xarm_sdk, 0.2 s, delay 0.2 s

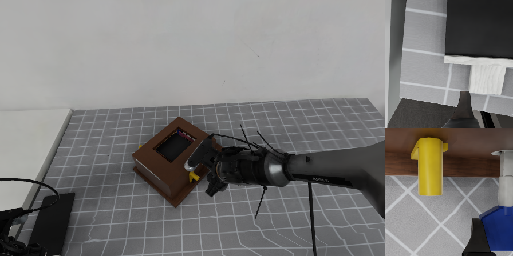R 315 -27 57, 43 3 -90, 71 -63 32, 39. L 92 420 54, -1 1 -100, 17 -99 -1, 48. Camera 11 38 597, 66 2 -75, 0 -100 -3
right.set_servo_cartesian([314.8, -26.7, 56.7, 160.5, -16.8, 54.2])
right.set_gripper_position(336)
left.set_servo_cartesian([92.4, 420.3, 53.6, -179.6, 0.8, 9.8])
left.set_gripper_position(408)

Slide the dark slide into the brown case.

right.set_servo_cartesian([320.0, -20.8, 55.1, 160.6, -16.1, 54.0])
right.set_gripper_position(0)
left.set_servo_cartesian([92.3, 420.3, 53.4, -179.6, 0.8, 9.8])
left.set_gripper_position(410)
